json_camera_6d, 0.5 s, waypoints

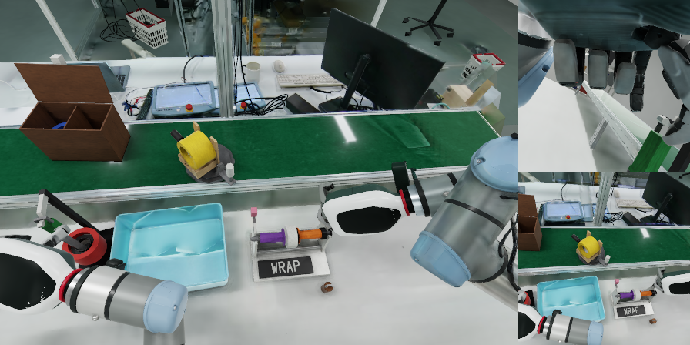R 197 80 669, -10 -4 99, -99 4 -10, 8, tips 26 100 182, 27 124 185, 32 113 125, 3 132 142, -23 143 118. L -470 140 539, -40 -38 83, -91 28 -30, 43, tips -21 88 197, -24 145 202, -19 114 125, -3 124 104, 16 127 84. Camera 818, 6 -56 -83
{"right": {"position": [0.197, 0.080, 0.669], "rotation": [0.039, 0.998, 0.042, -0.994, 0.043, -0.100], "gripper": 0.008, "thumb": [0.026, 0.100, 0.182], "index": [0.027, 0.124, 0.185], "middle": [0.032, 0.113, 0.125], "ring": [0.003, 0.132, 0.142], "little": [-0.023, 0.143, 0.118]}, "left": {"position": [-0.470, 0.140, 0.539], "rotation": [0.121, 0.879, 0.461, -0.910, 0.284, -0.302], "gripper": 0.043, "thumb": [-0.021, 0.088, 0.197], "index": [-0.024, 0.145, 0.202], "middle": [-0.019, 0.114, 0.125], "ring": [-0.003, 0.124, 0.104], "little": [0.016, 0.127, 0.084]}}

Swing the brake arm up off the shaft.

{"right": {"position": [0.198, 0.078, 0.676], "rotation": [0.050, 0.998, -0.033, -0.994, 0.046, -0.095], "gripper": 0.009, "thumb": [0.026, 0.100, 0.182], "index": [0.027, 0.124, 0.185], "middle": [0.032, 0.113, 0.125], "ring": [0.003, 0.132, 0.142], "little": [-0.023, 0.143, 0.118]}, "left": {"position": [-0.470, 0.140, 0.539], "rotation": [0.120, 0.879, 0.461, -0.911, 0.282, -0.301], "gripper": 0.048, "thumb": [-0.021, 0.089, 0.196], "index": [-0.024, 0.145, 0.201], "middle": [-0.019, 0.114, 0.125], "ring": [-0.003, 0.124, 0.104], "little": [0.016, 0.127, 0.084]}}
